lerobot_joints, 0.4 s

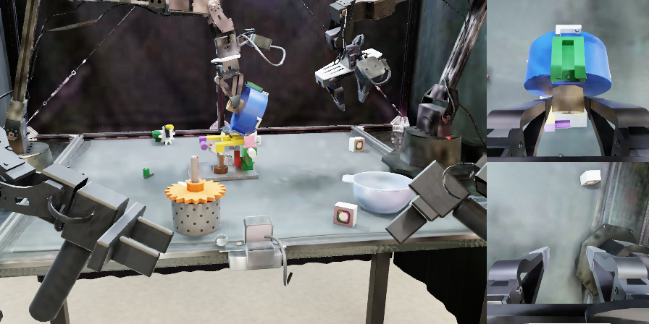R joints 5 -19 34 -14 92 -95, 37 -277 178, 28 -27 -92, 16 -93 32, 46. L joints 11 16 -10 -7 71 8, 70 -4 170, -7 -24 -97, -99 -6 8, 36. Camera -1022 106 369, 95 -11 -30, -12 -99 0
{"right_j1.pos": 4.6, "right_j2.pos": -18.5, "right_j3.pos": 33.9, "right_j4.pos": -14.3, "right_j5.pos": 91.6, "right_j6.pos": -95.0, "right_grip.pos": 75, "left_j1.pos": 11.0, "left_j2.pos": 16.0, "left_j3.pos": -9.7, "left_j4.pos": -7.5, "left_j5.pos": 71.1, "left_j6.pos": 8.3, "left_grip.pos": 59}

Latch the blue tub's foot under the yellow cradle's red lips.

{"right_j1.pos": 4.6, "right_j2.pos": -18.5, "right_j3.pos": 33.9, "right_j4.pos": -14.3, "right_j5.pos": 91.7, "right_j6.pos": -95.0, "right_grip.pos": 75, "left_j1.pos": 11.4, "left_j2.pos": 15.9, "left_j3.pos": -9.0, "left_j4.pos": -7.7, "left_j5.pos": 70.9, "left_j6.pos": 8.9, "left_grip.pos": 1}
